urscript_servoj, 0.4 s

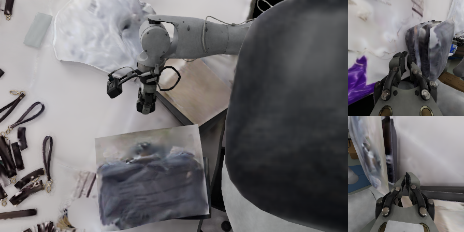R joints -69 -62 73 -98 -18 -1 87, 357 -104 103, -3 71 -71, 38 -65 -66, 0. L joints 104 -73 -122 -116 21 -4 -88, 293 317 122, 41 -54 -74, 8 -78 62, 0. Camera 217 62 944, 6 -21 -98, -96 -27 0
servoj([-1.1979, -1.0743, 1.2754, -1.7048, -0.3103, -0.0127, 1.5149]) # right
rq_move(255) # right
servoj([1.8212, -1.2760, -2.1280, -2.0321, 0.3723, -0.0613, -1.5280]) # left
rq_move(255) # left

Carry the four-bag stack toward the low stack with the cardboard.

servoj([-1.1339, -1.1604, 1.1055, -1.4454, -0.1908, -0.0095, 1.4878]) # right
servoj([1.9571, -1.2749, -1.9984, -1.9630, 0.3089, -0.0224, -1.4790]) # left
